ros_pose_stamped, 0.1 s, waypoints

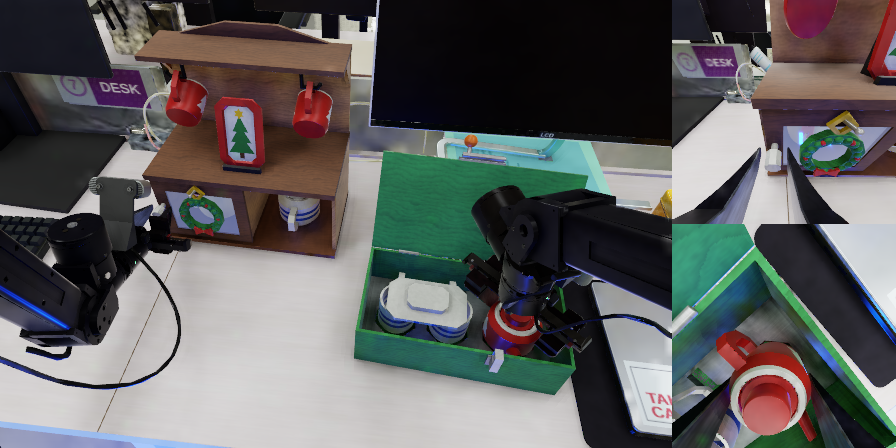R 353 -210 52, 20 -19 -96, -70 -71 0, 72. L 470 342 81, 98 -4 -21, -4 -100 0, 31. Camera -17 -6 607, 68 8 -72, 12 -99 0
right_pose: {position: {x: 0.3530, y: -0.2096, z: 0.0516}, orientation: {x: 0.917, y: -0.375, z: 0.128, w: 0.052}}
right_gripper: {position: 0.0718}
left_pose: {position: {x: 0.4697, y: 0.3417, z: 0.0807}, orientation: {x: 0.778, y: -0.013, z: 0.628, w: 0.014}}
left_gripper: {position: 0.0309}

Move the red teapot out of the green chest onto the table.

right_pose: {position: {x: 0.3529, y: -0.2087, z: 0.0516}, orientation: {x: 0.919, y: -0.370, z: 0.126, w: 0.049}}
right_gripper: {position: 0.0617}
left_pose: {position: {x: 0.4697, y: 0.3418, z: 0.0807}, orientation: {x: 0.777, y: -0.016, z: 0.629, w: 0.013}}
left_gripper: {position: 0.0322}
